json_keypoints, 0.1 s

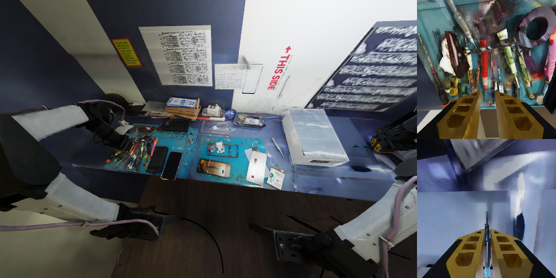R 379 -666 74, 1 -22 -97, -100 3 -1, 6. L 299 466 56, -2 0 -100, -11 -99 0, 19. Camera 76 5 554, 52 10 -85, 10 -99 -5
{"right": {"points": [378.2, -639.1, 190.6, 392.0, -666.3, 73.9, 366.0, -665.5, 73.5]}, "left": {"points": [301.3, 466.0, 175.9, 297.2, 446.8, 56.0, 301.5, 485.1, 55.9]}}

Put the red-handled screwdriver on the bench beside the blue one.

{"right": {"points": [378.5, -638.8, 171.9, 390.1, -666.2, 55.2, 370.1, -665.6, 54.8]}, "left": {"points": [295.9, 469.0, 162.1, 291.7, 449.6, 42.2, 296.0, 487.4, 42.0]}}
